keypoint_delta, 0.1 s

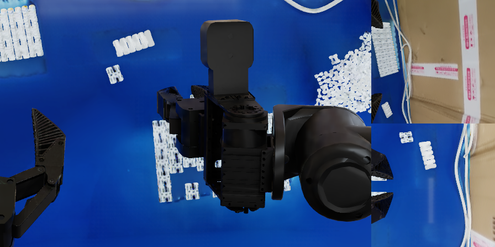R 174 829 152, -4 91 42, 100 0 10, 23. L -62 646 108, 1 58 82, 100 1 -2, 95. Camera 847, 21 97 13, 98 -21 0

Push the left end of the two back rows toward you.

R501501494506500500497500499
